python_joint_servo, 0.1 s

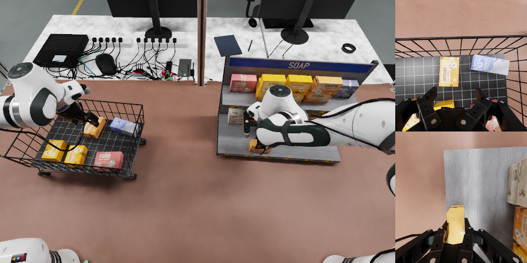R joints 18 20 10 -119 -5 138 -56, 515 -261 97, -1 0 -100, 100 -6 -1, 34. L joints 11 -9 -16 -138 -9 138 10, 515 477 235, 16 -9 -98, -16 -99 6, 89. Camera -6 10 1011, 54 1 -84, 2 -100 0
right.servo_j([0.306, 0.343, 0.167, -2.086, -0.086, 2.416, -0.978])
right.gripper.move(0.034)
left.servo_j([0.190, -0.166, -0.280, -2.404, -0.166, 2.413, 0.171])
left.gripper.move(0.089)

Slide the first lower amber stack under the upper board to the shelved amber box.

right.servo_j([0.303, 0.319, 0.168, -2.105, -0.085, 2.412, -0.982])
right.gripper.move(0.000)
left.servo_j([0.208, -0.146, -0.282, -2.425, -0.102, 2.458, 0.158])
